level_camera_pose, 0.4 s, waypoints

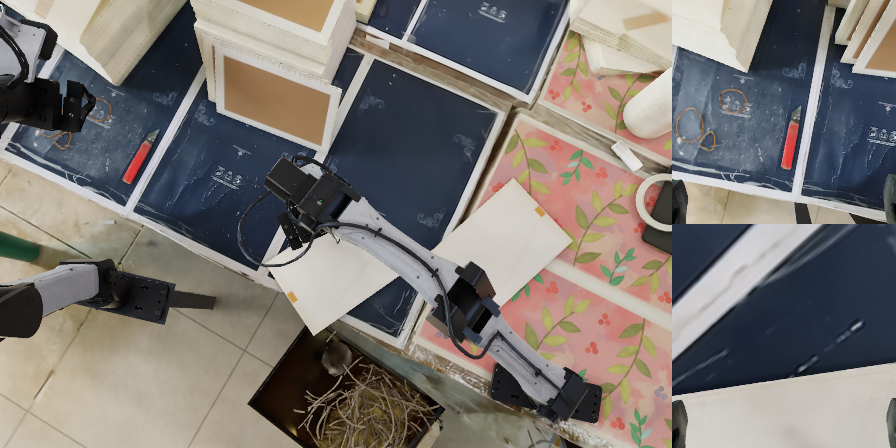R -28 1016 177, -5 100 6, 90 2 43, 98. L -407 749 317, 10 89 44, 97 0 -23, 98. Camera 1062, 0 99 17, 100 0 0
R493754294495600506590502543098 L398687329510589544597500477098

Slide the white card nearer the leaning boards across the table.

R490762297492599510582500557098 L398687329510589545597500477098
